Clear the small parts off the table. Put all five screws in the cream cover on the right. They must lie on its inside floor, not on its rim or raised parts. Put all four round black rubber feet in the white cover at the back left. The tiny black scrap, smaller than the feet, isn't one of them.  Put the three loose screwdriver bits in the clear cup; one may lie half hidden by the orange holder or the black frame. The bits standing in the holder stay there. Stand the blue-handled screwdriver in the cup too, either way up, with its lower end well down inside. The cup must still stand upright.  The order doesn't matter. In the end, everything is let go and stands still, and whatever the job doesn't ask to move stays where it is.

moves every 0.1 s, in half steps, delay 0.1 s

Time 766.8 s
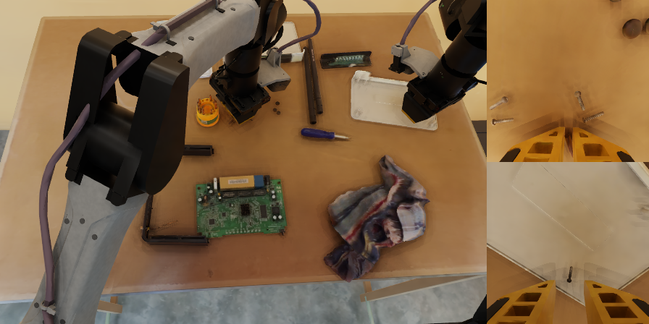C563 R589638345500600503584498554020 L503641346495600497560501420004

R466410518513512501500 L530330535535502484496
R434400524516522502500 L535298535540502481496
R383430519509542503500 L513284534544502480496
R341464514501558504500 L486290533546500479496
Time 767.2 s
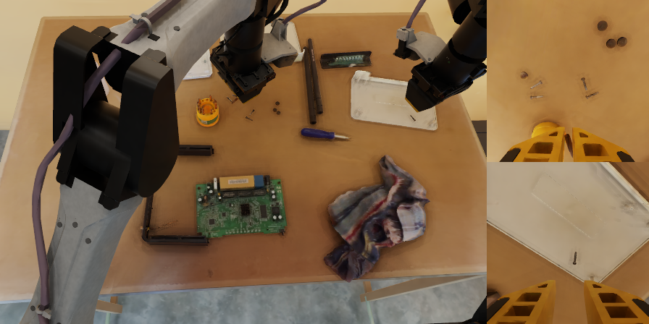C563 R582627346500600505588497547020 L506621351501599510560508421004

R324480509497576507500 L437334546538502489496
R325488510497590507500 L390372563529500497496
R327500506494600506500 L351400565526502502496
R327504506494604506500 L338418556524504508496
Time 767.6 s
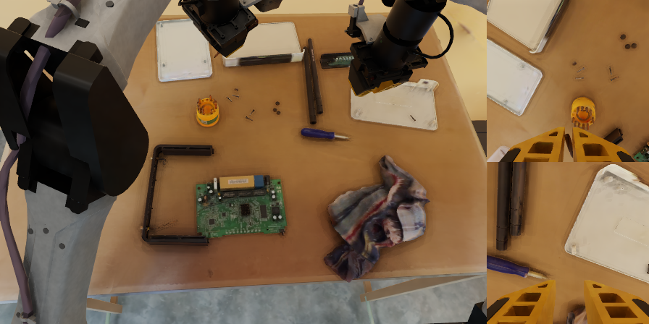C563 R553623347500600505599499515020 L490602360504597524565516425004

R324510506497602507500 L337452533515508512496
R326518505497600507500 L339462518510512512496
R336536503496588505500 L339472503505512511496
R350552501495578503500 L339476499505512511496
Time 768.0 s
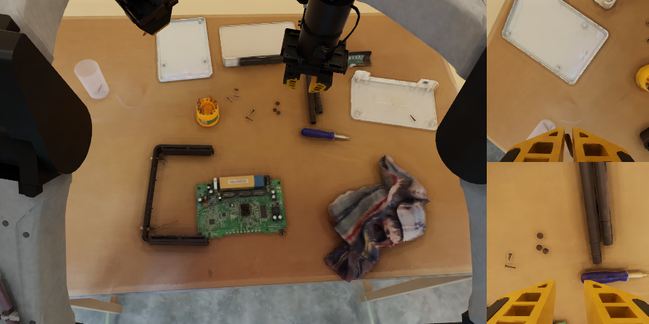C563 R524624349499600505596502472020 L461603365498597525566520427004

R394566498495556503500 L362496491498514508496
R430570499497538502500 L386512484493514504496
R465558494496524501500 L429520487491516501496
R479548497497514499500 L460530493490516499497
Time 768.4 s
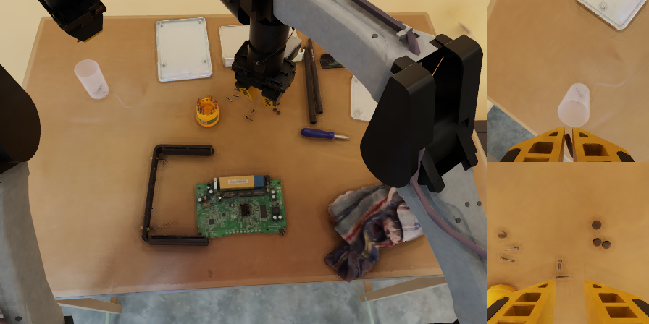C563 R511634349500600502588501452020 L437607364494598521565520427004

R483538492497506499500 L486532500489514498496
R488542486493502497500 L497530502489512495497
R490540485493502497500 L503540498489510495496
R490538485493500497500 L506552491487508494497
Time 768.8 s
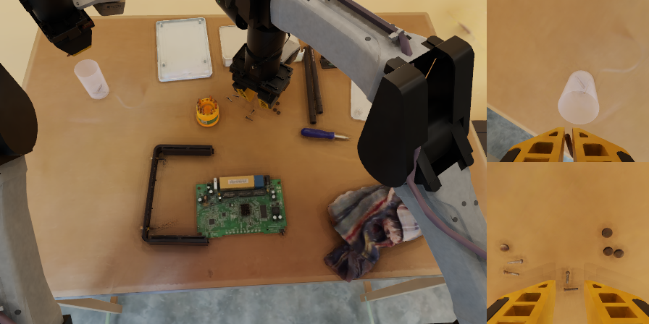C563 R510636351499600504586503449020 L434615362495599512563513423004

R491540482493500497500 L508540490488506493497
R490536485493500497500 L508528494491506494497
R490532485493500497500 L508510497497506495497
R488530486 L509498499501504494497
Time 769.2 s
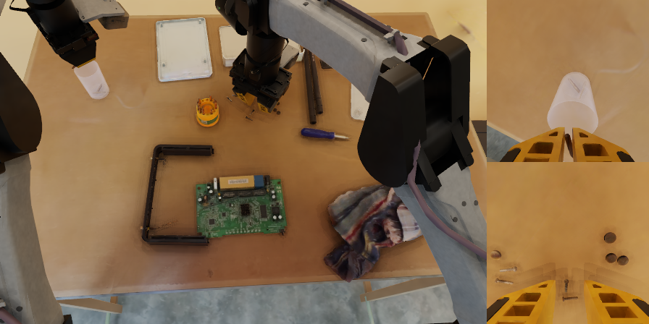C563 R511638350500600503586502449020 L434620361495600507562509422004

R488528486 L509496499501504494497
R488530486 L507494500501504494497
R490528485495500496500 L507490503502504496497
R490528485495500496500 L504490502
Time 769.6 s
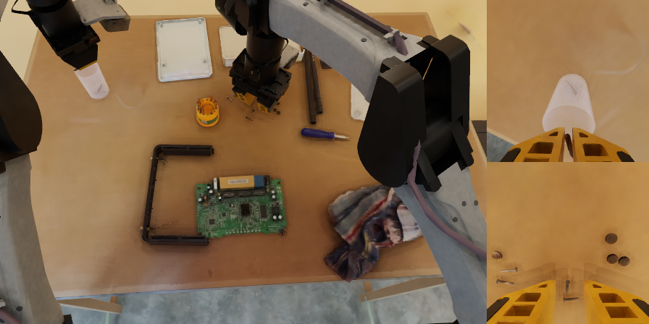C563 R510639350499600503586502449020 L434621361497600507562507421004

R490528485493500497500 L502490503
R490526485495498496500 L501490502
R490524488 L499490503
R492514491 L499490503
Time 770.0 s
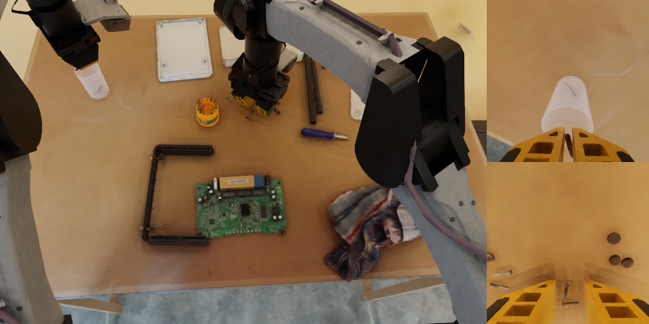C563 R510641349501600501586500449020 L435621361498600507561507421004

R498506497 L499490503
R499504498 L498492504
R499504498 L499494503
R499504498 L498496501
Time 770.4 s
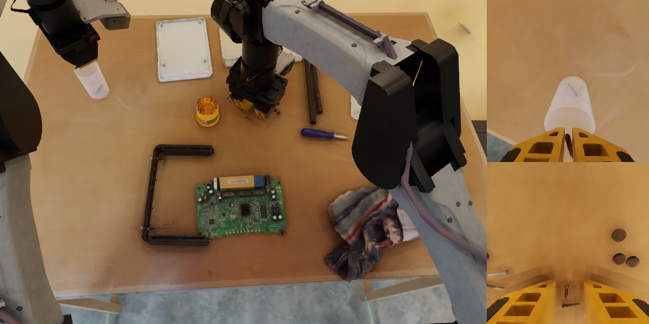C563 R509642349501600501586500449020 L435621362498600508561508421004

R499504498
R499504498
R499504498498500501479 L500498500500500500520
R497504499498500501479 L500498500500500500520
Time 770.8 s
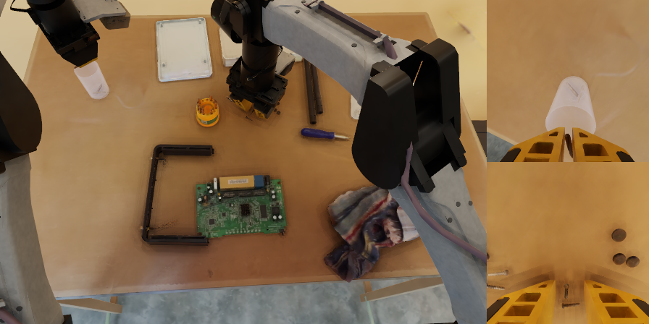C563 R510642349501600501586500449005 L435620362498600508561508421010

R497504499498500501495 L500498500500500500513
R497504499
R497504499
R497504499
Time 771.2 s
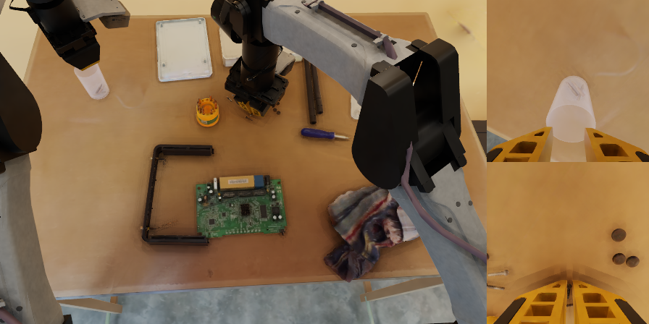C563 R510642349501600501586500449003 L435620362498600508561508421022

R497504499 L499466503507500500500
R497504499 L501432504513500501500
R491434511511500509498 L526420507516494502500
R482362524524500518498 L553420508518490498500
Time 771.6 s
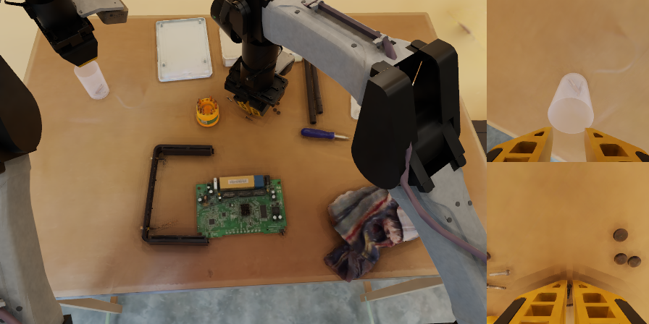C563 R509642349500600501586500449003 L435615362498599511561510421022

R497336521525500517498 L599448504511478495500
R514324517524500515498 L643474502506468491500
R576362503513500506498 L670512503501458487500
R628400502507500500498 L671538502496448486500
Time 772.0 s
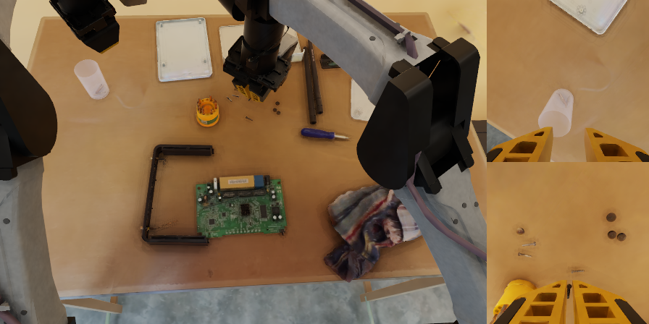C563 R509627349496600505586506450003 L453610363499599514568511428022

R674428502507500496498 L663548503497440485500
R694442514509498496498 L659558505497436485500
R693450509512494497498 L659574508497436485500
R688454505514490496498 L658582506497440485500
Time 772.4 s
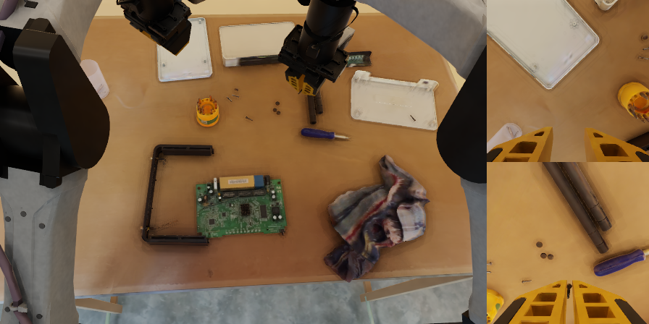C563 R538624349498600502584503445003 L479614364502599516584507446022

R687462504514488496498 L638590505498446487500
R685470505513488494498 L619596503498452489500
R665480504513488494498 L577594500494464494500
R644488501513488494498 L544596495490476499500
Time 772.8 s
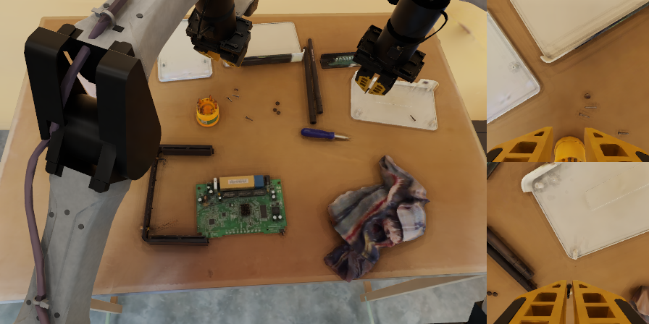C563 R567625351499600504583503444003 L500625366506598519593501464022

R606504497508486494498 L520584494491484504500
R579518496506488494498 L508574487490490507500
R550522496504488495498 L503568483488494508500
R535528491499492496498 L503568483488496508500
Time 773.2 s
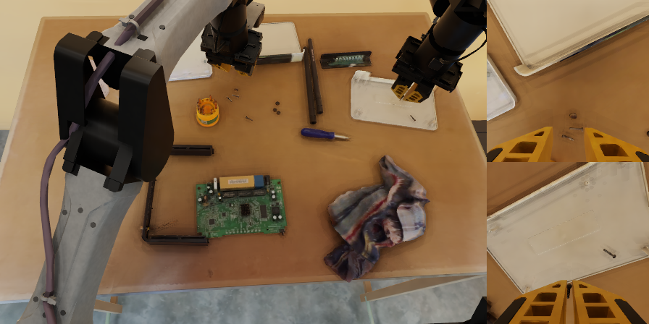C563 R580631351499600505585504447003 L502631367506598518595500469022

R527536487494494494498 L505566485490496507500
R524544482492496496498 L505562485492496506500
R523528485495496496498 L505562482490498507500
R522506490 L502556482491498508500
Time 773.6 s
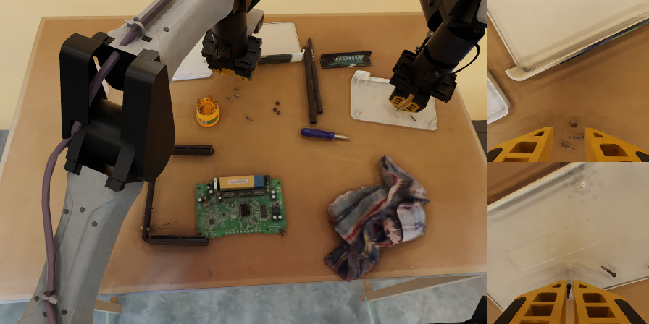C563 R580639349499600501586501449003 L501634367506598517595500470022

R521490496 L503552483493498507500
R519488497 L503556483493498507500
R519488497 L505550482492498506500
R519488497 L505542482492498506500
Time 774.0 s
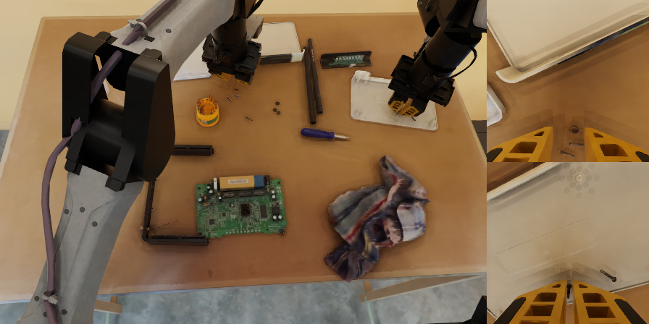C563 R581639349499600500586501449003 L501636367506598517595500470022

R518488498 L505538485493498507500
R514486500 L505538485493498507500
R508484502 L505538485494498506500
R505482504 L505538485494498506500
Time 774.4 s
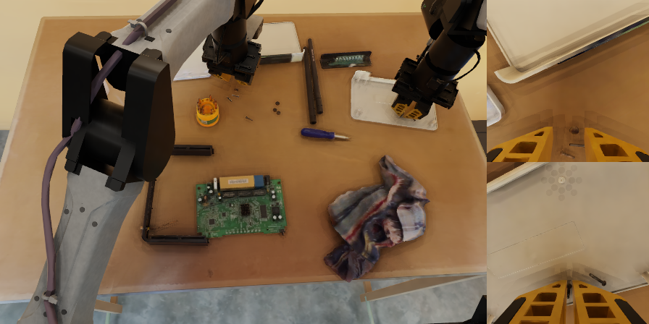C563 R583640348500600499587500450003 L502637367506598517595500470022

R502482503 L505536485493498504500
R501486504 L502526489495498503500
R499494503 L498516494
L497508499
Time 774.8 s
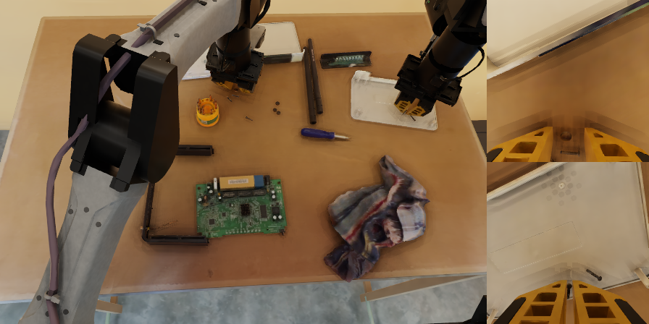C563 R583638349501600502587500450003 L503641364504599514596500471022

L497504499
L497504499
R500500500500502500519 L497504499499500503483
R500500500500502500519 L497506499499500503483
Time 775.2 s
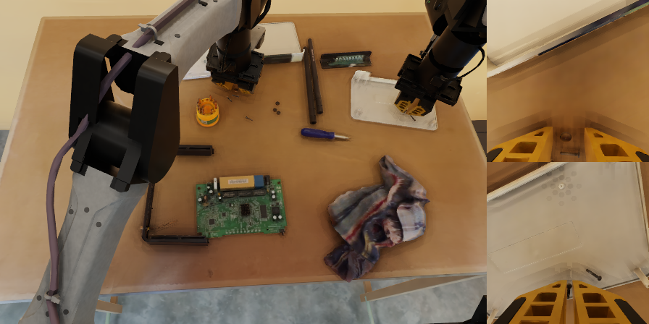C563 R583638349501600502587500450008 L502641365503599515596501471012

R500500500500502500513 L499504498498502501494
L497504499
L499504498
L499504498
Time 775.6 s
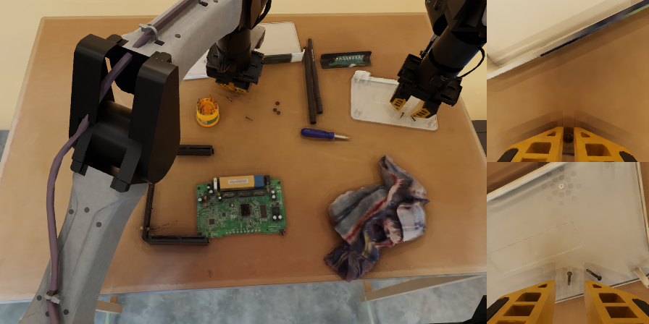C563 R583638349501600502587500450020 L502641365503599515596501471007

R500464507504500499500 L504432514513500494500
R499428513509498499500 L510358527526502488500
R466412513512480499500 L502326528530502487500
R433408518513464498500 L495298532536502486500
R382438506506430498500 L453308552541500490500
R343468498501402497500 L413334572543500493500
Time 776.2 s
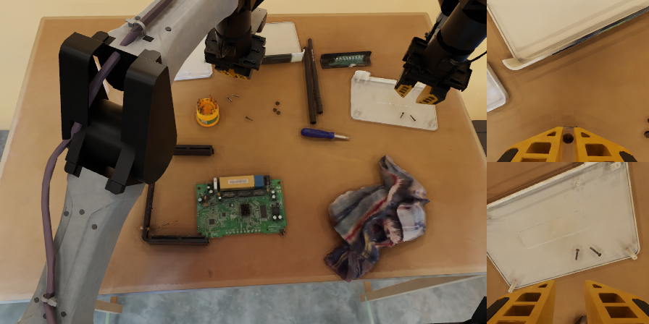C563 R576626349501600505592501461021 L503625367506597522596500471007

R327488492498380497500 L368396590536500500500
R328498494497366495500 L344446601532500505500
R333512493494360494500 L363478586526504507500
R335522489493356493500 L391506567517508508500
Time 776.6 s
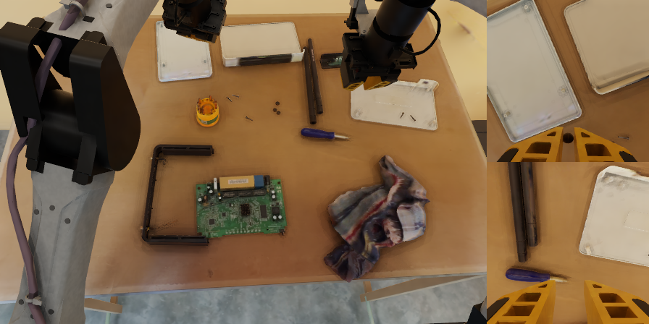C563 R548621348499600507597499524021 L480618382505593537597504476007

R332528489496356493500 L432540535504510507500
R329530488498358494500 L458564516496510505500
R341546488497376495500 L478548507497510502500
R353564487497394495500 L484530505498508501500
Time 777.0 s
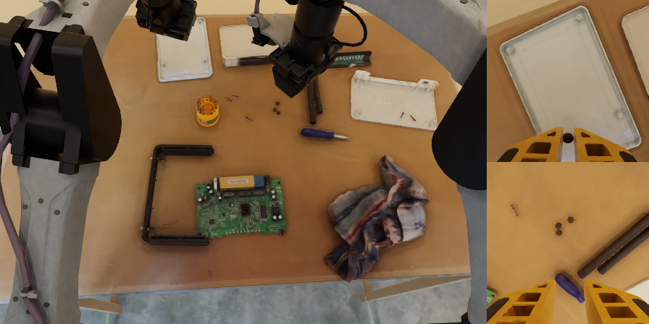C563 R521622346497600506559497581021 L472629385502593536596508474007

R399580488494428494500 L485528503498506501500
R436588487492454496500 L486540500496504501500
R472576487492474496500 L487530499
R485562491493486497500 L487514502
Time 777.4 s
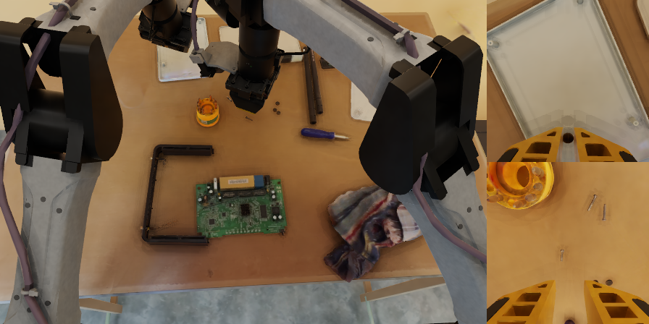C563 R510632346497600505534496594021 L471636385502594533596508473007

R490550485492490496500 L489494505
R493544483491492494500 L487484506
R492540484492492496500 L487484506
R492540484492492496500 L487484506
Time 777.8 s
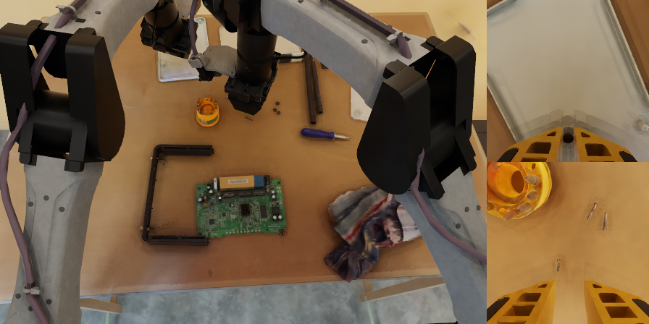C563 R509633347497600506533496594021 L471637384502595532596508473007

R493540483491492497500 L490484507
R493538483491492497500 L496484505
R492534484492494496500 L503484505
R493526486493496497500 L507484503
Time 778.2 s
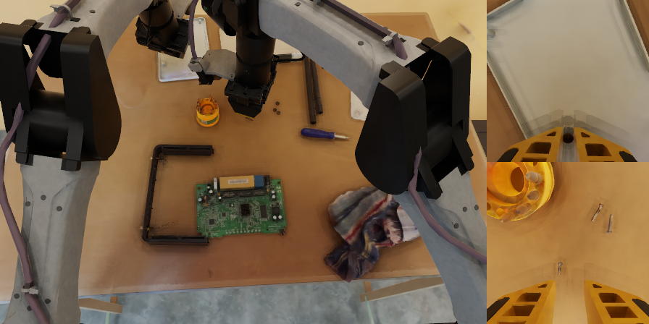C563 R509637345498600503531497595021 L469637385502595532596508472007

R494512492 L505484504
L505484504
L503486505
L502486503
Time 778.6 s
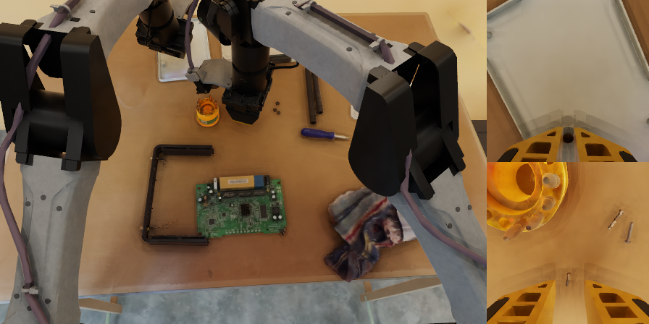C563 R509638344499600502529498596021 L469637385503595532596507472007

L502486503
L502486503
L502486503
L502486503
L502488503
L502488503
L502488503
L502490503
L501494502
L501496502
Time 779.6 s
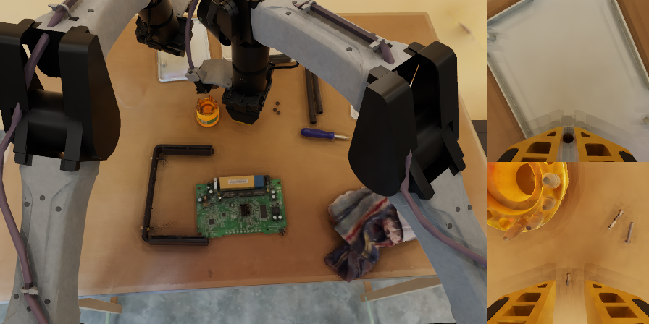C563 R509638344499600502529498596021 L469636385503594533596507472007

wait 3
R500502500
R502508499
R502512496
R502514496
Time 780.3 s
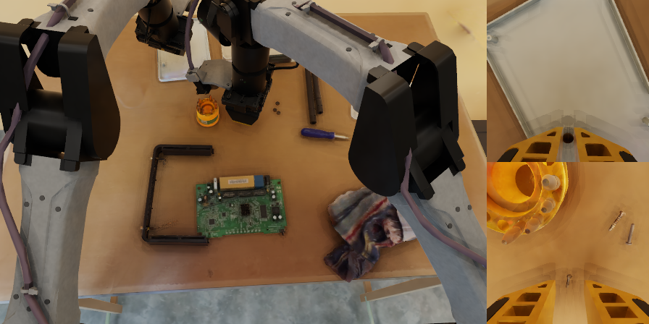C563 R509640344499600502529499596021 L470636385503594534596507472007

R502508499
R500506500
R501506497
R502506499
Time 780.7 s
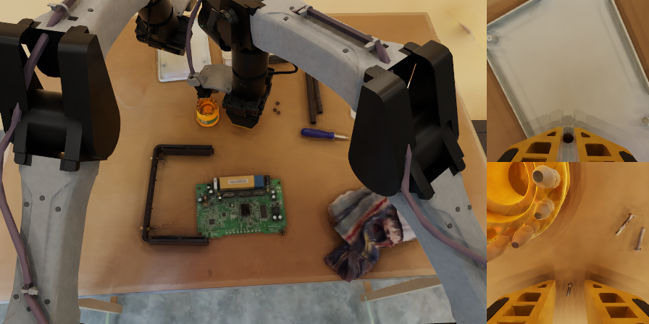C563 R509642344499600502529499596021 L470635385503594534596507472007

R503504498
R502504496
R501504497
R502504496
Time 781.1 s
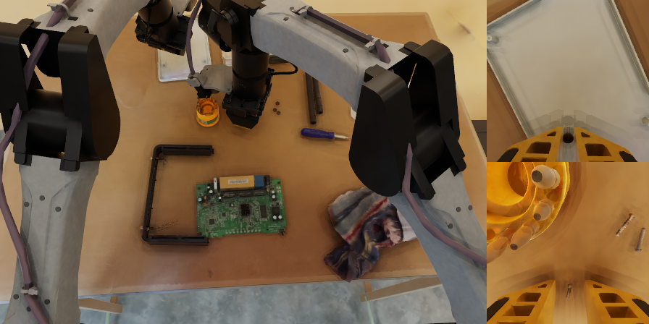C563 R509642344499600502529499596021 L470635385503594534596507472007

R503506498
R503504498
R502504496
R501504497
R501506497500500500479 L500500500500500500511
R502506499500500500479 L500500500500500500511
R505506497499500498495 L500500500500500500507
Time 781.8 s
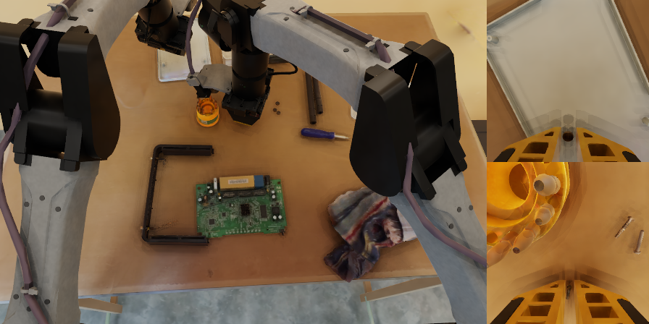C563 R508642344498600502529498596003 L470635385503594534596507472016

R505506497
R505506497
R505506497
R505506497
R504506495
R496438508510500508498
R485368522522500515498
R498342518520502516498
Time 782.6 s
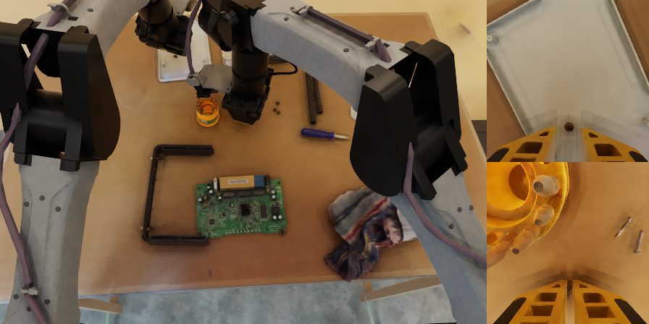C563 R508640344498600502529499596003 L470635385503594534596507472016

R509324521522506515498
R563366511514516510498 L501466504504500499500
R616418509508526504498 L500430507509500499500
R664452509503540501498 L528412491506500498500
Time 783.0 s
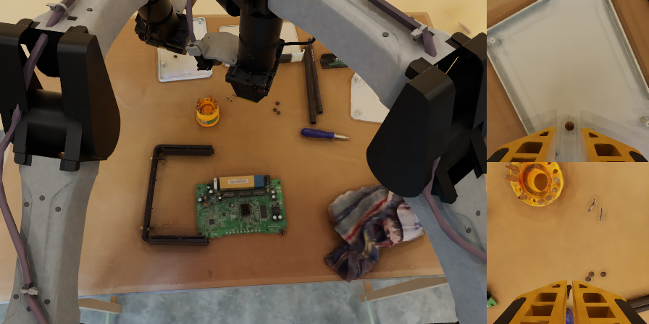C563 R515622345495600507534495594003 L470632386503594535596508472016

R677464515503548501498 L553406475
R673470515504552502498 L594434450498498497500
R669472516507554503498 L631464430491496497500
R666480515507552503498 L647492415485494495500
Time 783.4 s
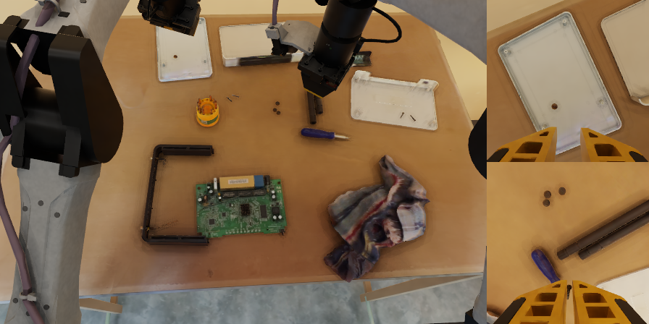C563 R545622347497600506558497581003 L482616381506593537595506471016

R666488515507550500498 L644514410482490498500
R643498513507540500498 L634546412478488500500
R623504512507532500498 L627568413475486502500
R587520508504520499498 L613590421476486504500
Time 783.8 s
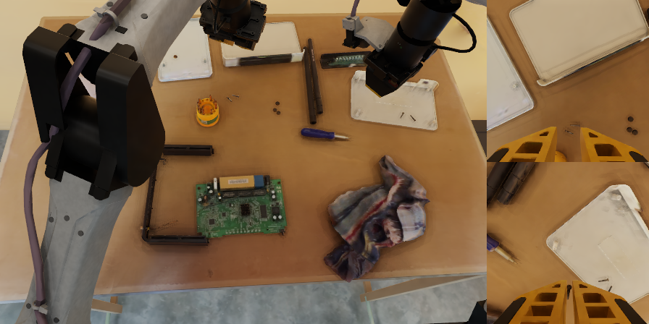C563 R571625349499600506577497564003 L508616366509595530595501469016

R561532505502510499498 L603610432479486504500
R534536501499502498498 L563628451479486509500
R521542498496498498498 L529638464479488512500
R513552494492498498498 L498630475481490515500
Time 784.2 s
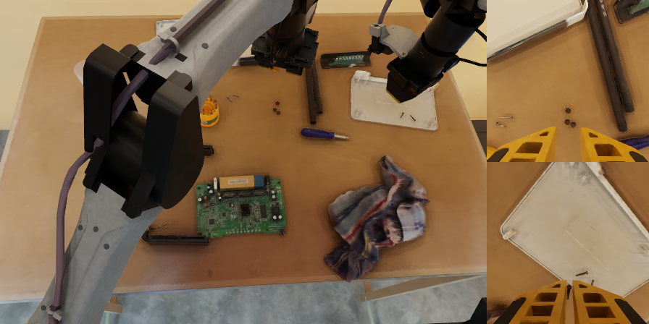C563 R578631350499600508580496560003 L526622359511596527596497471016

R511560488487498499498 L485618481483492514500
R511542491489500498498 L482598483486494514500
R508522494 L482584483486496514500
R507506500 L482576483486496514500
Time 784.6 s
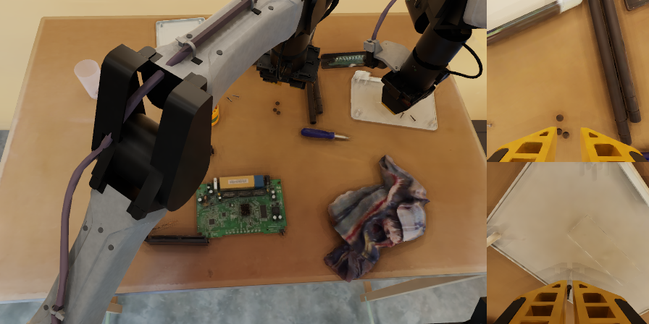C563 R578638348500600502580499561003 L526628358510596526596497474016

R507502500 L481574486487496513500
R507502500 L481574486486496512500
R507502500 L482574483486496512500
R507502500 L486566486486498512500
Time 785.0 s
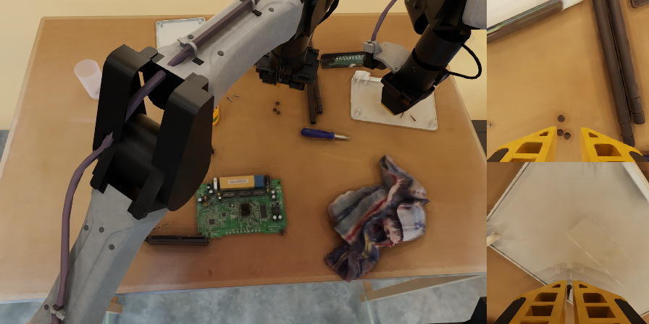C563 R578638348500600502580499560003 L525632358508597524597499474016

R507502500 L489544491491498508500
R506502501 L495514496
L499490503
L502486503
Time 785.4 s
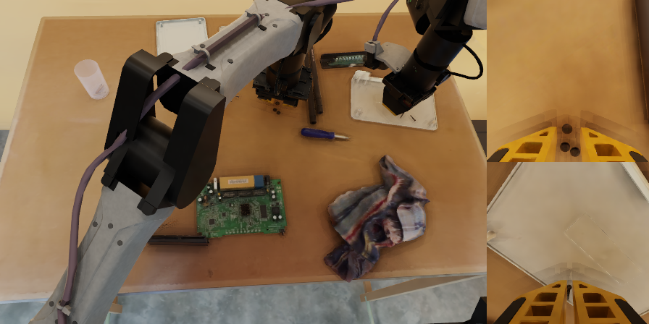C563 R579638348500600502580499560003 L523639356503598519597501475016

L501486502
L502486503
L502486503
L504486502
L505486504
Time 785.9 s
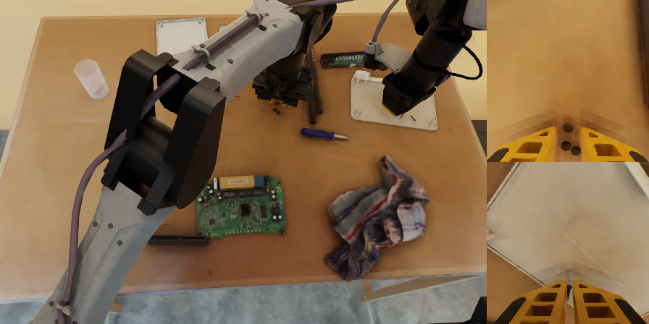C563 R579638348500600502580499561003 L523639356503598519597502475016

L503486505
L502488503
L502490503
L501492502
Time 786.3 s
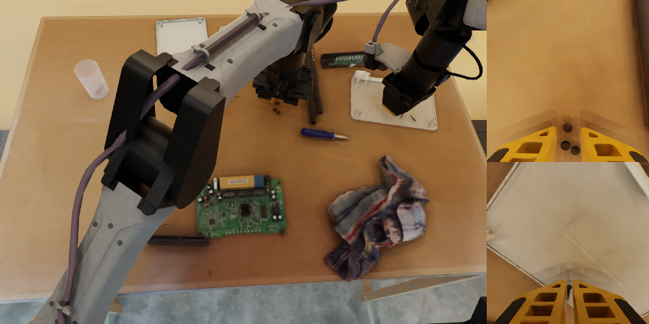C563 R579638348500600502580499560003 L523638356503598519597501475016

L501492502
L501494502
L501494502
L503494501
L503494501
L501494502
L497498499
L496500498
L495506496
L494518492
L495528489
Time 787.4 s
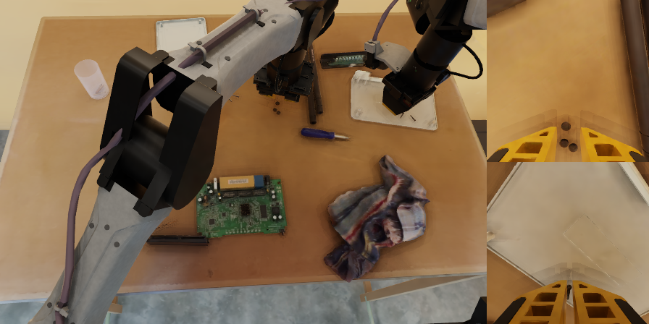C563 R579638348500600502580499560003 L524636357505597522597500475016

L492532488
L492532488
L493530490
L493522490
